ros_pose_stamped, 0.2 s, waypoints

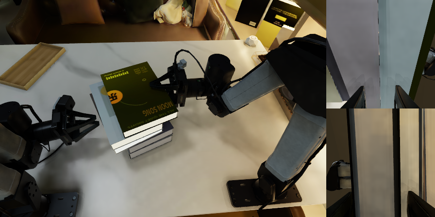R 268 -14 168, -3 100 -1, -2 -1 -100, 55. L 203 169 120, 22 -97 -2, 2 -1 100, 30. Camera -81 -2 567, 58 -7 -81, -8 -100 3
right_pose: {position: {x: 0.2677, y: -0.0142, z: 0.1681}, orientation: {x: -0.711, y: -0.004, z: 0.018, w: 0.703}}
right_gripper: {position: 0.0550}
left_pose: {position: {x: 0.2026, y: 0.1693, z: 0.1195}, orientation: {x: 0.708, y: 0.085, z: 0.073, w: 0.698}}
left_gripper: {position: 0.0297}

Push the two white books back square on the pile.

right_pose: {position: {x: 0.2780, y: -0.0342, z: 0.1691}, orientation: {x: -0.711, y: -0.004, z: 0.017, w: 0.703}}
right_gripper: {position: 0.0548}
left_pose: {position: {x: 0.2026, y: 0.1693, z: 0.1195}, orientation: {x: 0.708, y: 0.085, z: 0.071, w: 0.697}}
left_gripper: {position: 0.0291}
